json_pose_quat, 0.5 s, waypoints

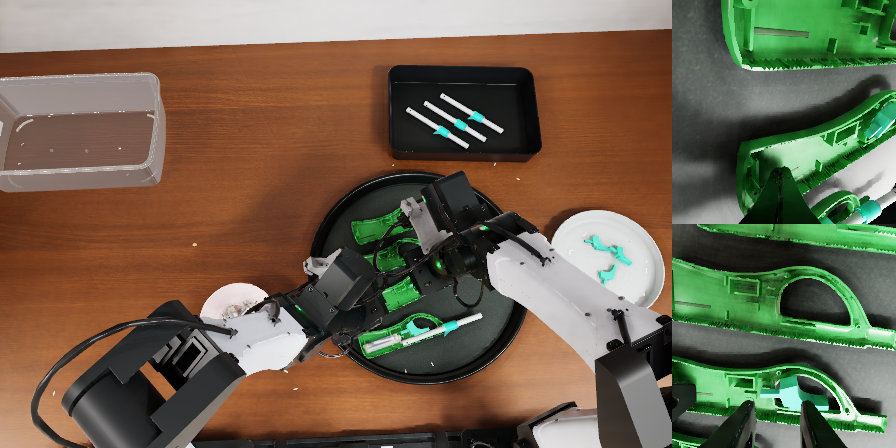R 270 -113 63, 16 22 -96, 39 -91 -14, 23. L 225 -46 19, 24 -56 -79, 32 -73 61, 0. Camera 21 28 897, 37 -1 -93, -4 -100 0
{"right": {"position": [0.270, -0.113, 0.063], "rotation": [0.095, -0.971, -0.192, -0.103], "gripper": 0.023}, "left": {"position": [0.225, -0.046, 0.019], "rotation": [0.314, 0.927, 0.194, 0.063], "gripper": 0.000}}

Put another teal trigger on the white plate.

{"right": {"position": [0.263, -0.114, 0.060], "rotation": [0.091, -0.972, -0.196, -0.097], "gripper": 0.024}, "left": {"position": [0.225, -0.043, 0.015], "rotation": [0.307, 0.930, 0.195, 0.063]}}
